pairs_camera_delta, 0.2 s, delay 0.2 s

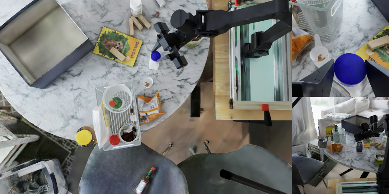R 42 -162 824, -71 42 56, -47 -88 7, 35. Camera 944, 0 -8 -100

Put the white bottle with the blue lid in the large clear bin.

position x=+1 y=+0 z=-2 rotation rx=-0.3 ry=+1.1 rz=+12.5 grip=-35
